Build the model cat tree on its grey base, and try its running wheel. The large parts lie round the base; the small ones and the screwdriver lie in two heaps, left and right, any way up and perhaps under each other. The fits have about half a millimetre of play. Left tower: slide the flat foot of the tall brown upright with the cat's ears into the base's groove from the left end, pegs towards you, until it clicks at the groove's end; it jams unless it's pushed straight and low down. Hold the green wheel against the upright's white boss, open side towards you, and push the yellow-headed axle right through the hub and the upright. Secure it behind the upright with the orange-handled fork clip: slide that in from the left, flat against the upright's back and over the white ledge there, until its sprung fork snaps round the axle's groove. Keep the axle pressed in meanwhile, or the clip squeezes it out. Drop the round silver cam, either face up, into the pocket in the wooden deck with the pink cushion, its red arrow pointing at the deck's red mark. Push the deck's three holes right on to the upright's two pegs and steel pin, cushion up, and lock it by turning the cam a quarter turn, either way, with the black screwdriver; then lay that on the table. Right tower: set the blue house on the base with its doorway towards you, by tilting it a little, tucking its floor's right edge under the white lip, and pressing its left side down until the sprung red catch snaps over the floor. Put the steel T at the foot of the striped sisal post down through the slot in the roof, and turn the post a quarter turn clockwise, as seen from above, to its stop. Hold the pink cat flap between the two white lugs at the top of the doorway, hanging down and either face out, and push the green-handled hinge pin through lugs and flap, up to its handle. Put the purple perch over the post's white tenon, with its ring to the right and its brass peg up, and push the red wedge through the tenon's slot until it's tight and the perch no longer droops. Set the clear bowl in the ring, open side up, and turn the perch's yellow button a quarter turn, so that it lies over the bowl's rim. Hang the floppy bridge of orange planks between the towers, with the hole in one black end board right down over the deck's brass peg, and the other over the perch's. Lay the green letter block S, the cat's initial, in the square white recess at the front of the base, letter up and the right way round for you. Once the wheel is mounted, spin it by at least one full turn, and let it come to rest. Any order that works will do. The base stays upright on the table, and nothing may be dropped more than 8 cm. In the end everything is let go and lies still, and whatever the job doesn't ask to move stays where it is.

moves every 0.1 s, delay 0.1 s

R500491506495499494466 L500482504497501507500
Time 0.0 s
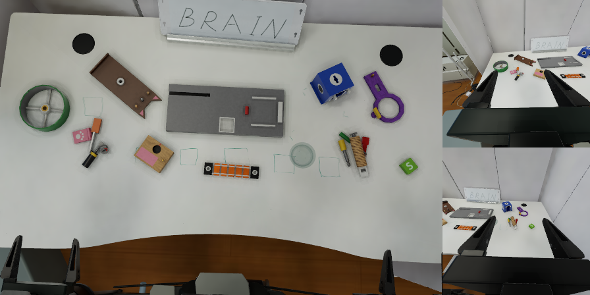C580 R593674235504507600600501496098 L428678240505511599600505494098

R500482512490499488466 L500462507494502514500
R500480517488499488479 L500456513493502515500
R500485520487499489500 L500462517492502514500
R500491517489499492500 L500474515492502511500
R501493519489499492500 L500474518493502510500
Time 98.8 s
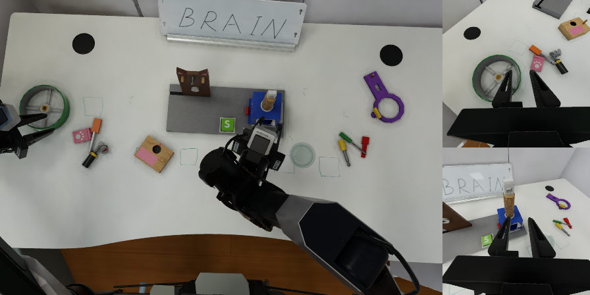C580 R535702300539535585592496460039 L404721305569557544554499416039

R526506480493492501500
R528507482492492502500
R529509482491490502500
R526507486493493501500
R527507488493493501500
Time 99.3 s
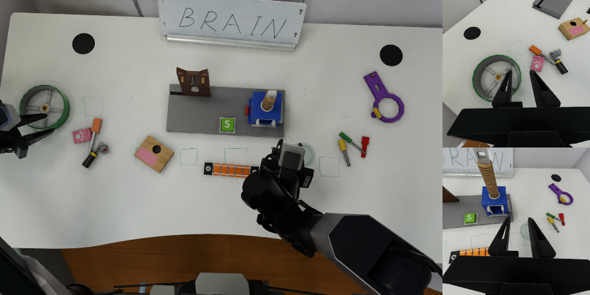C580 R546708289523549584597493478039 L404721305569557544554499416039

R529511488491490502500
R526508490493493501500
R527508491493493501500
R528511492490490502500
R527508494493495500500
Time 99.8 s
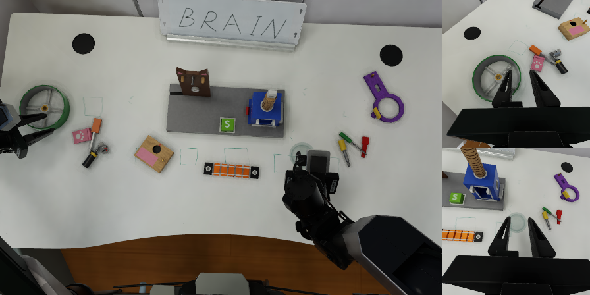C580 R557714284507561579600493496039 L404721305569557544554499416039

R526508496493494501500
R526512497491489502500
R528509499493495500500
R524509501493495501500
R521509502492491502500
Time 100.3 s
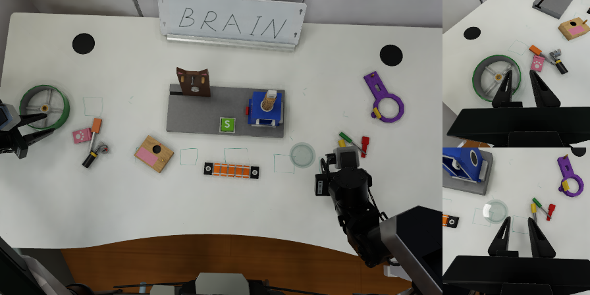C580 R570719282496572569599495511039 L404721305569557544554499416039

R527509504493495501500
R520506507495496500500
R514505508496496500500
R511504508497497501500
R510505506497498501500
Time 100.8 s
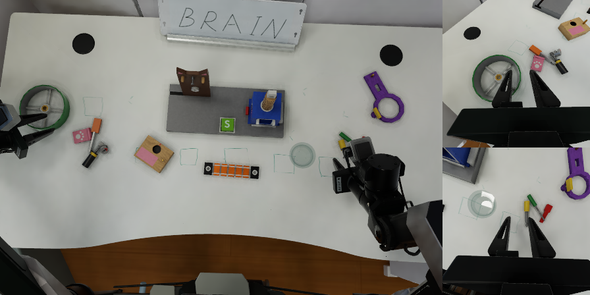C580 R578723284487578561597498523039 L404721305569557544554499416039

R508505505497498500500
R506504504497498500500
R506504504497498501500
R506503504498498501500
R506504504498499500500
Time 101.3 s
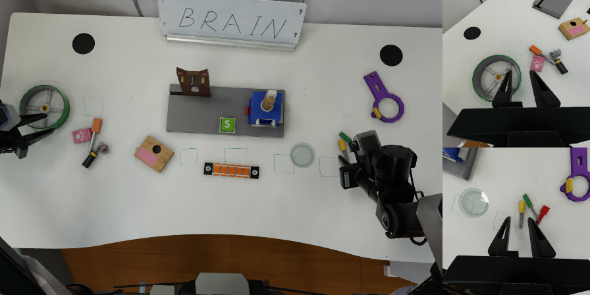C580 R582724286484581557596499527039 L404721305569557544554499416039

R503503502
R501502501
hold
hold
R500511502495499499491
R499521504490499498491
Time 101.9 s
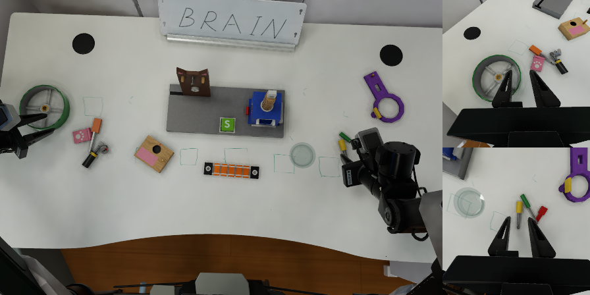C580 R583726287484582555596499528037 L404721305569557544554499416039

R499523504492499498494
R499520503497500499500
R499512500
R499507498
R499502498
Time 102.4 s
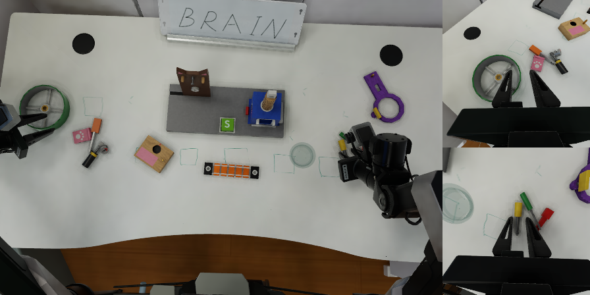C580 R583733289485586549596500529030 L404721305569557544554499416039

hold
R500501499499500500470
R500500499499500500470
R500500500500500500484
R500500500500500500493
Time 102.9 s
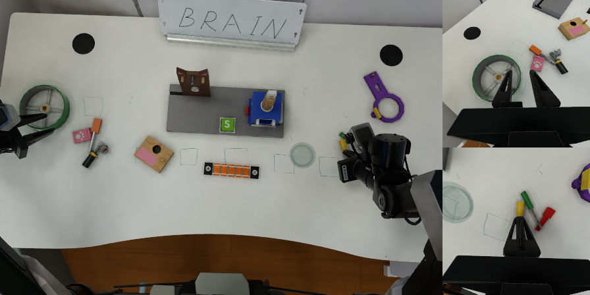C580 R583733289485586548596500529008 L404721305569557544554499416039

R500500500500500500493
R500500500500500500493
R500492500
R500485500
R500479501
R500475505
R500483504
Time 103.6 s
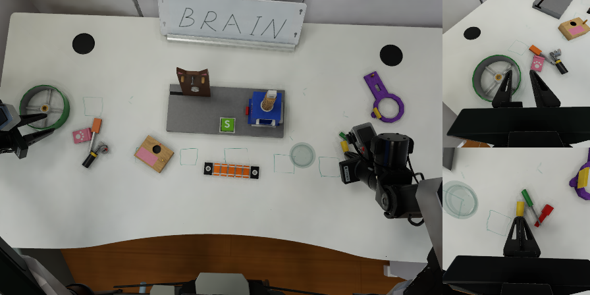C580 R583729287486588546596501529008 L404721305569557544554499416039

R500491503
R500497502
R500498501
R500498501
hold
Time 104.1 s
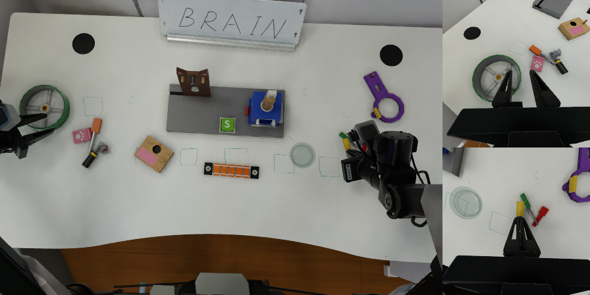C580 R583726288485587547596500529008 L404721305569557544554499416039

hold
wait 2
R499500500500492500493
R498500499500484500493
R498501498500482500493
R499502498500483500493
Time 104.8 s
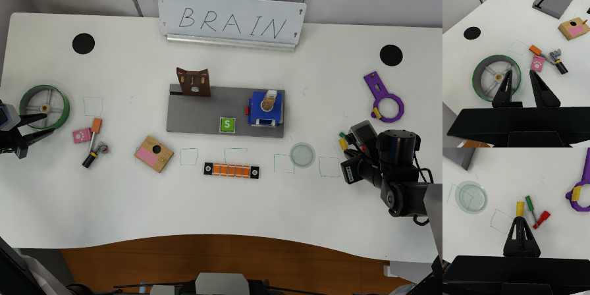C580 R582726288478586545590499544008 L404721305569557544554499416039

R498503497499482501493
R499503497499482501493
R500503498499482500493
R499503498499482500493
R498503498499482501493
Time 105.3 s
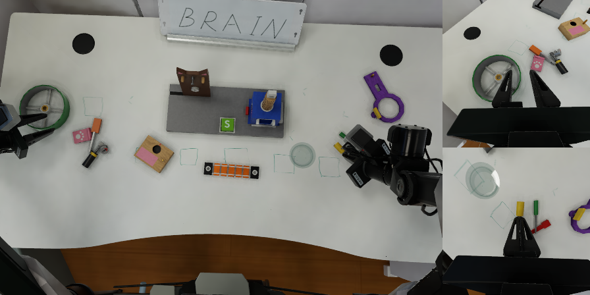C580 R581726287465586536570499572008 L404721305569557544554499416039

R499504498499482501493
R499504498499482500493
R499504498498482500493
R498503498498482501493
R498503498499482501493
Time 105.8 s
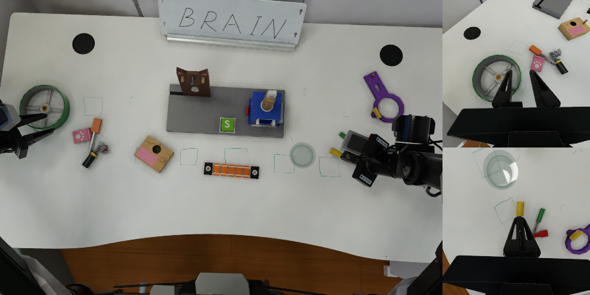C580 R579726285455587522541499591008 L404721305569557544554499416039

R498504498499482501493
R498504497499482500493
R499504498499482500493
R498504497498482501493
R498504498498482501493
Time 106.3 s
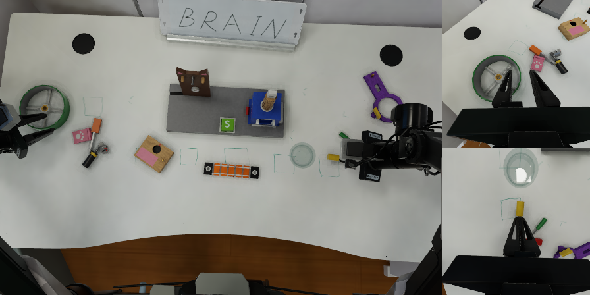C580 R579726284450587506508498600008 L404721305569557544554499416039

R498504498498482501493
R498504498499482500493
R498505497499482500493
R497504496498481500493
R498504497498481500493
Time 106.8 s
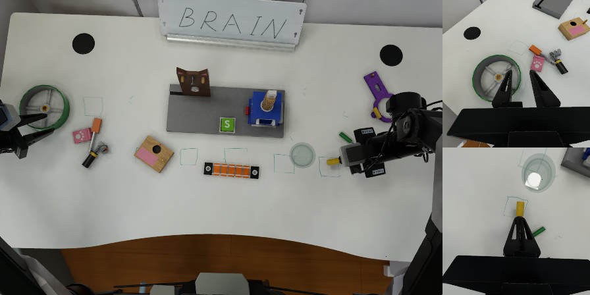C580 R578727283451586489475498597008 L404721305569557544554499416039

R498505498499481500493
R497505497499481500493
R497504496498481500493
R497504497498481500493
R498505497499482500493
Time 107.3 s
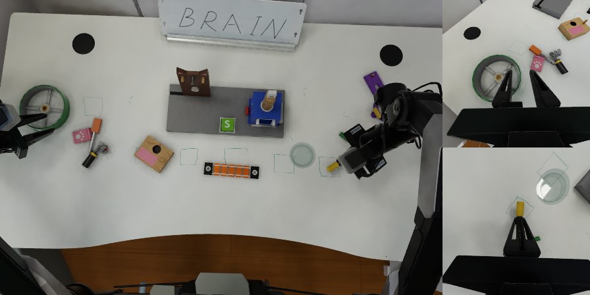C580 R577727282458587473443498582008 L404721305569557544554499416039

R498505497499482500493
R498504496498481500493
R497504497499481500493
R497505497499481500493
R498504497499481500493
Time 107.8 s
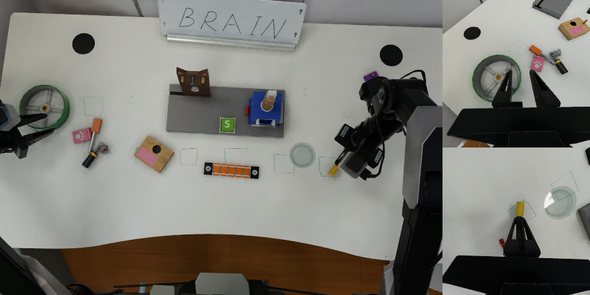C580 R577727281470587461419498559008 L404721305569557544554499416039

R499507498499489500493
R499510499498497500493
R500510498
R500510499
R501510499
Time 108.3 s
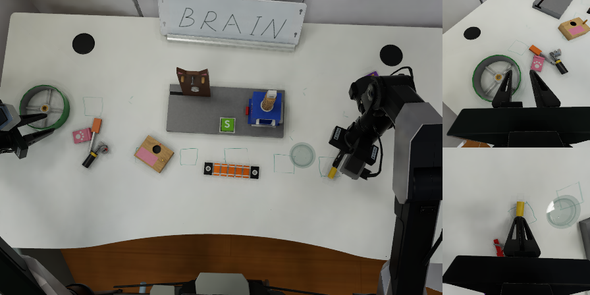C580 R576730281475586456412499548008 L404721305569557544554499416039

R501510498
R500507498
R500504498
R501503498
R501503498
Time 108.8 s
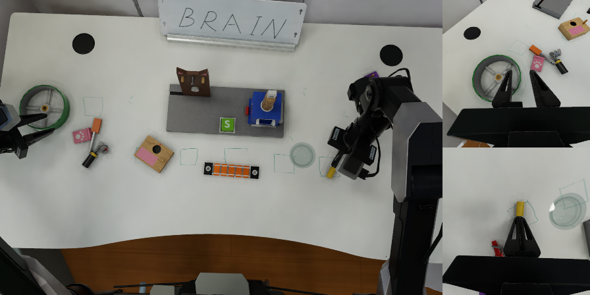C580 R576732281475587457412499548008 L404721305569557544554499416039

R500502498
R500502499
R501502499
hold
hold
hold
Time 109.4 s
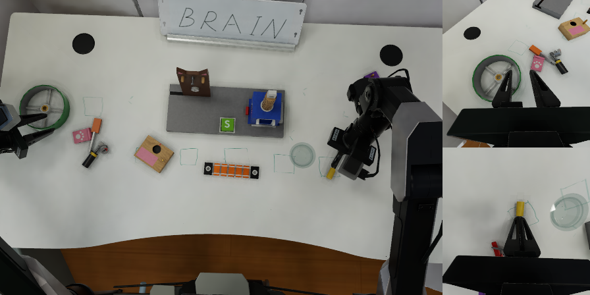C580 R576733280475586456412499547008 L404721305569557544554499416039

R500500500500500500514 L500509500500503500487
R500500500500500500514 L500517499500507500487
R500500500500500500511 L502520500498505499493
L504520501497501499500
R500485500 L503512501
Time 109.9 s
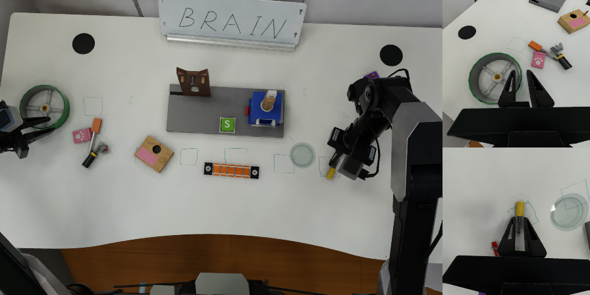C580 R576733280475586456412499547020 L404725305571557541549500413026

R500470500 L503505501
R500475502 L502502500
R499484504503506494528 L502502499
R499490501502511488528 L501502499
R498491499503513487516 L501502500500500500474
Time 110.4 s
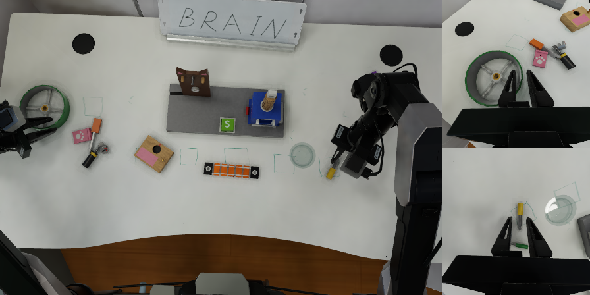C580 R577726280478587456415505553039 L404727305571557541550500413026

R498490499504513488500 L501502500500500500474
R499491499504513488500 L501501500500500500488
R498492499504513488500
R497493499505514489500
R498493499506514489500
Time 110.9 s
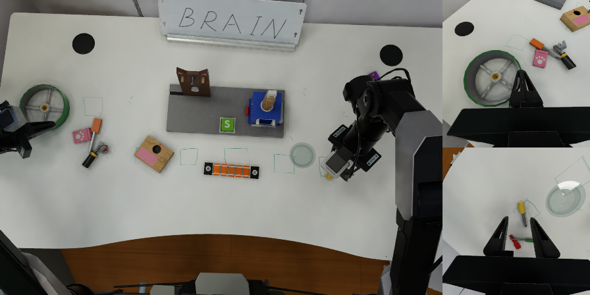C580 R576723279489592463434521572048 L405727305571557541550500413003

R499493499506515490500
R498493499506515490500
R498494499506515490500 L501493500
R498494500506513492500 L501487500
R498495500505508496500 L500487500
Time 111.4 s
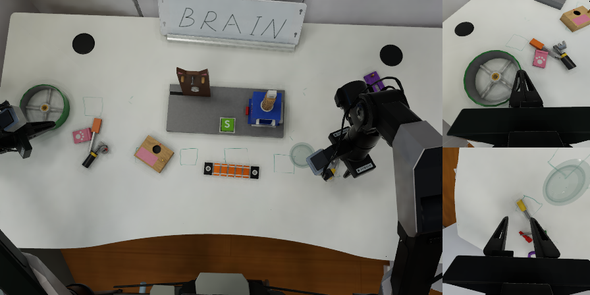C580 R576722279499596472461525589048 L405727305571558540550499413003

R499496500504507497500 L498485502
R499497500504508496500 L498485502
R499497500504507496500 L497485502
R498497499504506497500 L497485503
R499497500503505498500 L497487503
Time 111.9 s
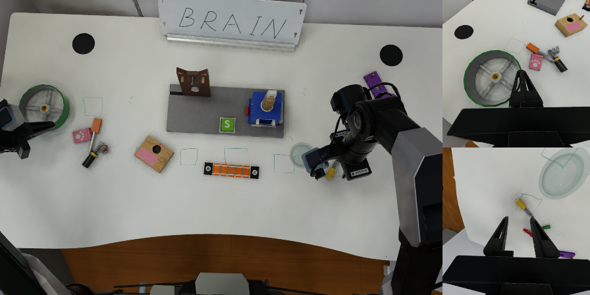C580 R576721278503597478475522594048 L406723304572558539549497413003

R499497500505509496500 L496490502
R499497500507514494500 L497493502
R497496498508515494500 L497494502
R498495499509516494500 L497495502
R498495499509516495500 L497495502
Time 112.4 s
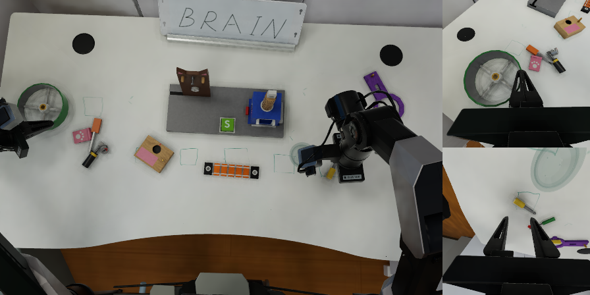C580 R576721278509599486499515599048 L406722304572558539549498413003

R498496499509515496500 L497496502
R498497499510515496500 L498497501
R498497498510516496500
R498497499506509498500
R499497500
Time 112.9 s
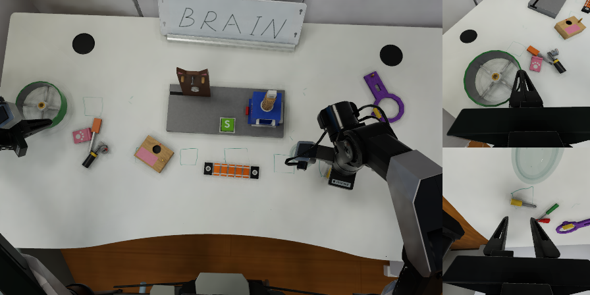C580 R575720277515599496527499596048 L405721305571558540549499413003

R499498501
R500498500
R500498501
R499498501
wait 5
R500500499504507499500
R500500499508514498500
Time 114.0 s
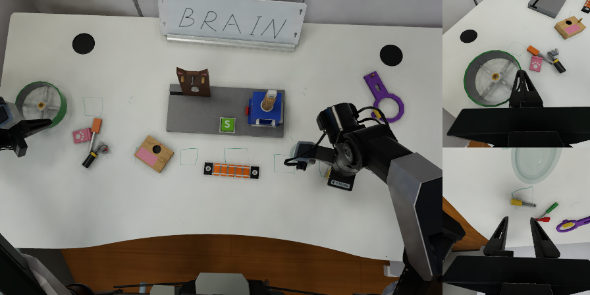C580 R575720277516599499530497595048 L405721305571558540549499413003

R499499497509515498500
R499499498509516499500
R499499498509516499500
R499500498510515499500
R499500497510515500500
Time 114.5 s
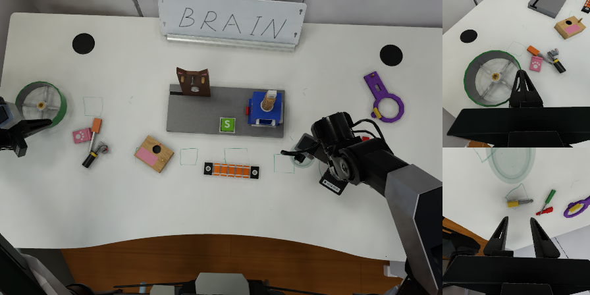C580 R574720277520597509556481581048 L405721305571558540549499413003

R499500497510515501500
R500500498510515501500
R499501498510515501500
R500501497510516502500
R499502497510515503500
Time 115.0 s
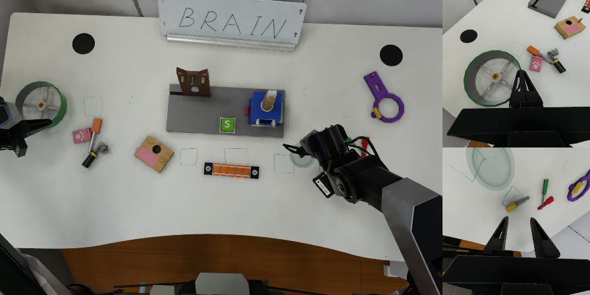C580 R574720277524595521576468557048 L405721305571558540549499413003

R500502497510515503500
R499501497511515503500
R499501497511514504500
R499502498510514504500
R500502498510515504500
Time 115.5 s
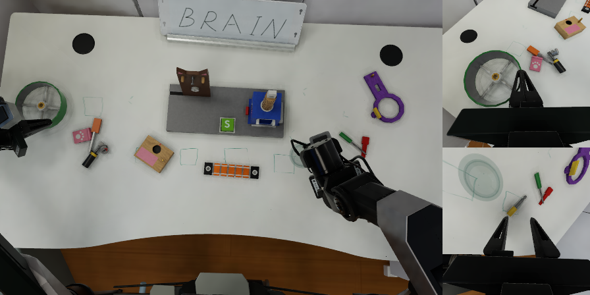C580 R573720276527591532590464526048 L405721305571558540549499413003

R499503498511514505500
R500503497510514506500
R500503496510514506500
R500503497511514506500
R499504497510513506500
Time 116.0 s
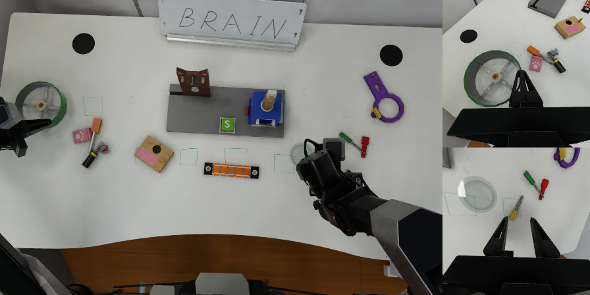C580 R573721276529586543596471494048 L405721305571558540549499413003

R500505497510513507500
R500505497510513507500
R500507496509513507500
R500507497509513507500
R500509497509513508500
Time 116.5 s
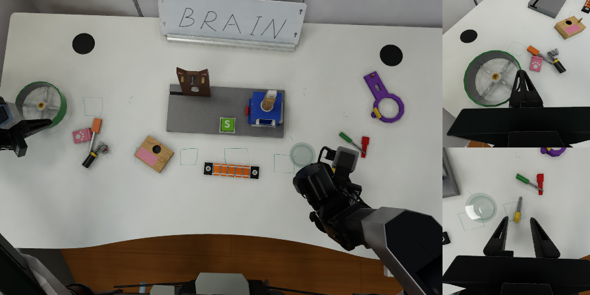C580 R573722275530580553593488465048 L405721305571558540549499413003

R500510496509512508500
R501508496505506504500
R501506496
R501503498
R501502499
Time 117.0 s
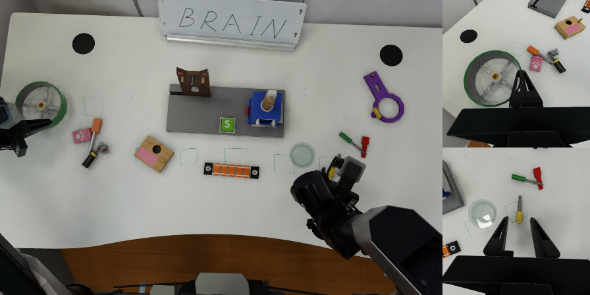C580 R572724275530576557588501453048 L405721305571558540549499413003

hold
hold
hold
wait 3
R501510502499500500487
R502520503499500500488
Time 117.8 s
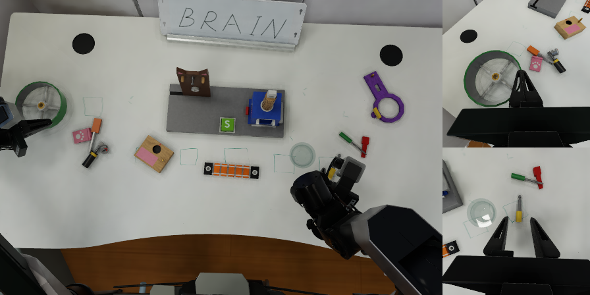C580 R572725275530576558588501453045 L405721305571558540549499413003

R503524502499500499493
R504522500
R503513499
R502506499
hold
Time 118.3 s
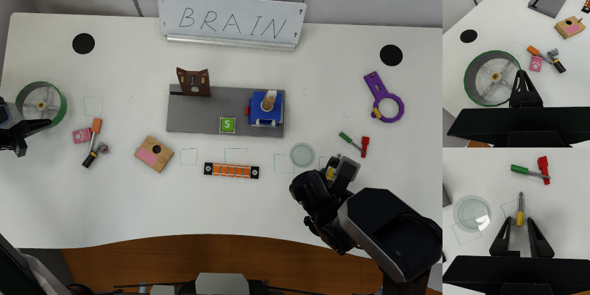C580 R573733276530576557588500453036 L405721305571558540549499413003

hold
R500500501499500501464
R500500500499500501464
R500499500500500500479
R500500500500500500487
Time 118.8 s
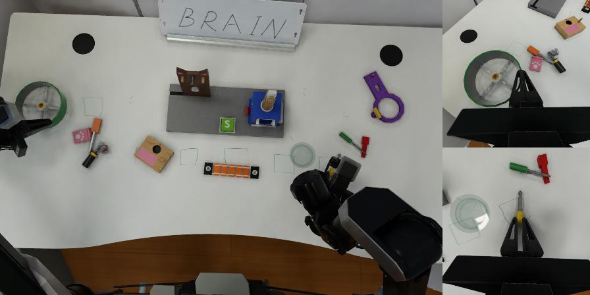C580 R573733276530577556588500453014 L405721305571558540549499413003

R499500501500500500487
R500500500500500500487
R500492500
R500485500
R498478502
R498476503
R498484503
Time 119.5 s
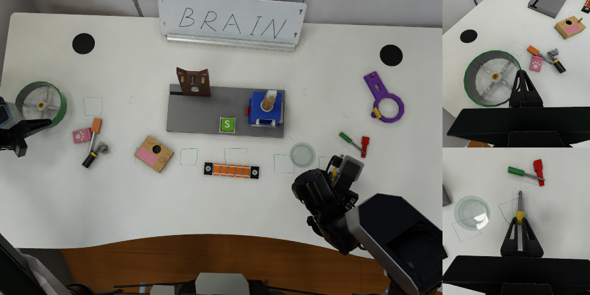C580 R574729275531578555588498453014 L405721305571558540549499413003

R498491503
R499497502
hold
hold
L511496493505505504498
L521492486509509508498
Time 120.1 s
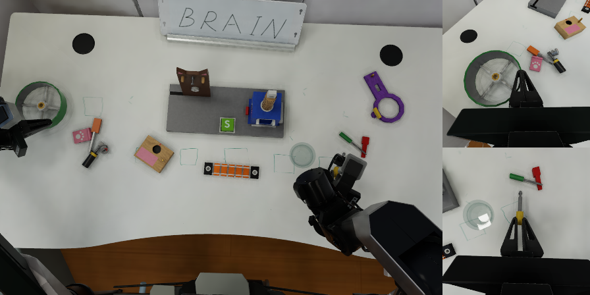C580 R574726275531577556588499453014 L406721305571558540548501412003

L527489484511511510498
L529488489513511511498
L529490492513511511498
L530491493513512511498
L530492495513512511498
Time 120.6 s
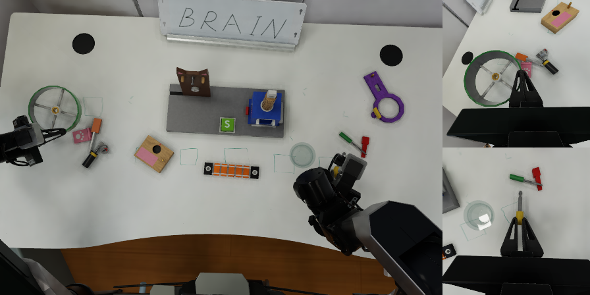C580 R574726276531577556588499453014 L416718299568561540531525408003

L530493495513512511498
L530494496513512511498
L530494497512512511498
L530495499513512511498
L529496500513512510498
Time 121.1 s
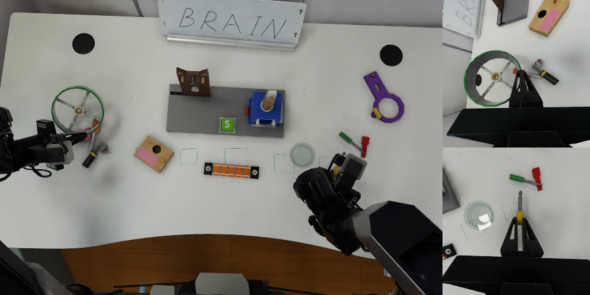C580 R574726276531577556588499453014 L429717297564565541506549413003

R487494495501498504490 L527497499511511509498
R474488489503496509490 L524498500510509508498
R469485488503495510490 L521498500509508507498
R467486492503495511490 L520499500508508507498
R465488495503495512490 L521499501509509507498
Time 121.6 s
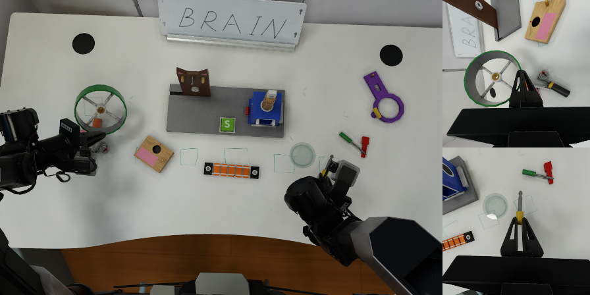C580 R565722273521577560589510456014 L439716297561567543485563424003

R466490497504495511490 L520499502508508507498
R466491500504495511490 L521500502508508507498
R463492501503495512490 L522500503509509507498
R466493502503496511490 L520500502508508506498
R466494503503495511490 L520501502508508506498
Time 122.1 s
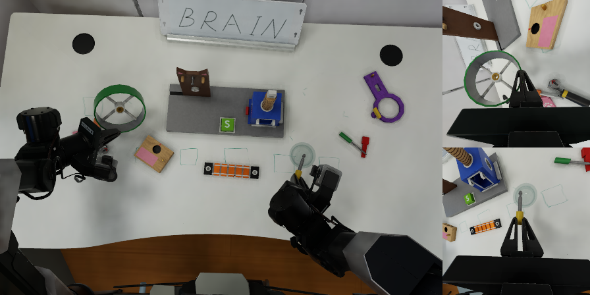C580 R548717273501575566588531464014 L448716298559567545467571437003

R465496504503495511490 L521502503508508507498
R467497504502495510490 L520503503507508507498
R467499505502495510490 L521503503507508507498
R465499508503495511490 L521504505508508507498
R467500508503496510490 L521504504508508506498
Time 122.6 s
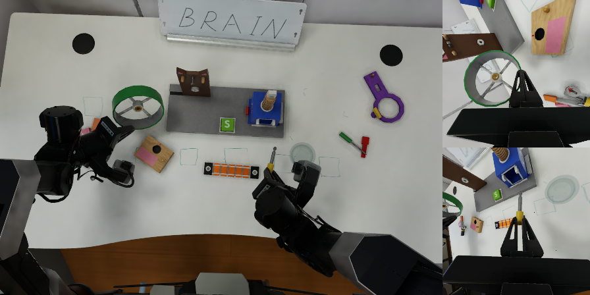C580 R532713276482568571583550473014 L456717301556568548451574453003

R468502509502496509490 L520505504507508506498
R465502510502495510490 L520506505507508507498
R467502511502495510490 L520506506507508507498
R468505512502495510490 L520505508508508507498
R467505515503495510490 L521505509508508507498
